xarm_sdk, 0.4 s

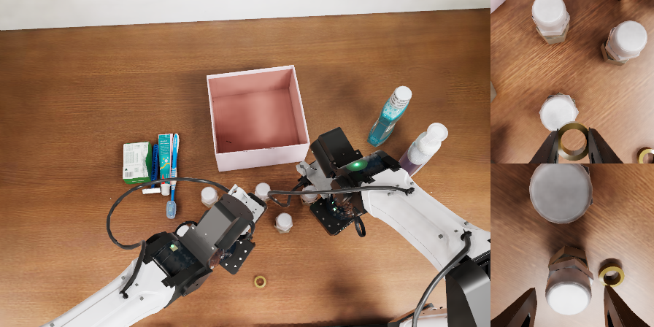R 239 -149 52, 1 0 -100, 57 -82 1, 44. L 206 41 86, 38 -32 -87, -64 -77 0, 19. Camera 18 17 894, 37 0 -93, -4 -100 -2
right.set_servo_cartesian([239.5, -148.9, 52.4, 179.6, -0.5, 35.0])
right.set_gripper_position(389)
left.set_servo_cartesian([205.8, 40.5, 86.4, -180.0, -30.0, -40.1])
left.set_gripper_position(171)

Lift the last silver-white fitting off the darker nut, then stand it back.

right.set_servo_cartesian([238.6, -148.8, 49.3, 179.9, 0.0, 35.6])
right.set_gripper_position(388)
left.set_servo_cartesian([205.8, 40.5, 86.3, -180.0, -29.9, -40.1])
left.set_gripper_position(72)
